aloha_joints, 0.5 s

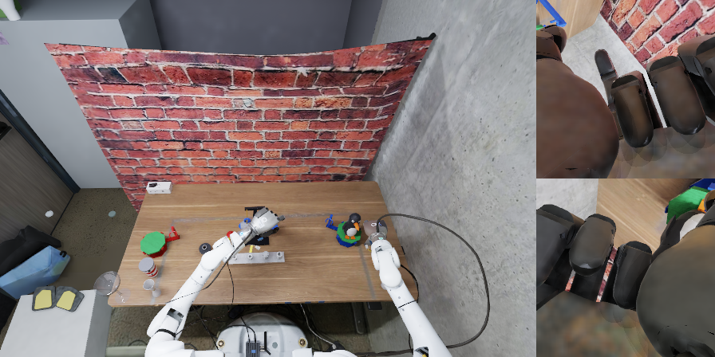R joints -84 -71 25 -116 -41 -13 39, 530 -506 224, 10 -42 -90, -93 27 -23, 70, tips -76 -124 230, -71 -211 230, -30 -140 134, -6 -137 140, 10 -146 127. L joints 33 25 32 -110 70 -18 -12, 571 -92 281, 50 -33 -80, 64 -47 60, 32, tips -60 150 218, -59 191 219, -28 154 120, -7 157 116, 12 162 110. Camera -71 -41 1339, 65 0 -76, -2 -100 -1
[0.578, 0.444, 0.554, -1.922, 1.214, -0.311, -0.208, 0.33, -0.060, 0.150, 0.218, -0.059, 0.191, 0.219, -0.028, 0.154, 0.120, -0.007, 0.157, 0.116, 0.012, 0.162, 0.110, -1.468, -1.247, 0.443, -2.021, -0.715, -0.234, 0.673, 0.73, -0.076, -0.124, 0.230, -0.071, -0.211, 0.230, -0.030, -0.140, 0.134, -0.006, -0.137, 0.140, 0.010, -0.146, 0.127]

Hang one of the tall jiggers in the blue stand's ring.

[0.578, 0.444, 0.554, -1.921, 1.214, -0.311, -0.208, 0.36, -0.060, 0.150, 0.218, -0.058, 0.191, 0.219, -0.028, 0.153, 0.120, -0.007, 0.157, 0.116, 0.012, 0.162, 0.110, -1.723, -1.260, 0.332, -2.144, -1.284, -0.355, 0.848, 0.67, -0.075, -0.127, 0.230, -0.071, -0.209, 0.230, -0.030, -0.139, 0.134, -0.006, -0.137, 0.139, 0.010, -0.146, 0.127]
